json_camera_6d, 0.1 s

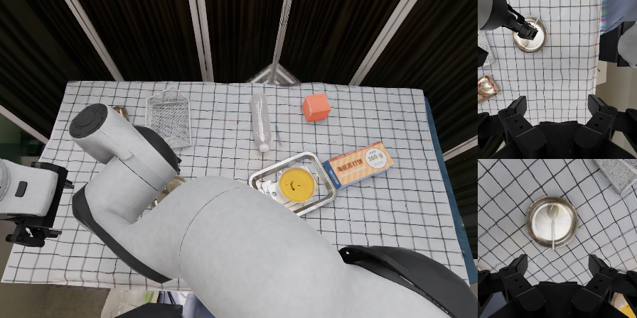R -199 68 716, 12 40 91, 63 -74 24, 85. L -356 101 535, -2 34 94, -5 94 -34, 85. Camera 857, 1 -37 -93
{"right": {"position": [-0.199, 0.068, 0.716], "rotation": [-0.767, -0.547, 0.336, 0.631, -0.737, 0.241], "gripper": 0.085}, "left": {"position": [-0.356, 0.101, 0.535], "rotation": [0.998, 0.057, 0.000, -0.054, 0.939, -0.341], "gripper": 0.085}}

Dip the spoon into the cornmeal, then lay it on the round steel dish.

{"right": {"position": [-0.197, 0.082, 0.717], "rotation": [-0.769, -0.531, 0.356, 0.632, -0.718, 0.293], "gripper": 0.085}, "left": {"position": [-0.356, 0.101, 0.535], "rotation": [0.998, 0.056, 0.000, -0.053, 0.939, -0.340], "gripper": 0.085}}
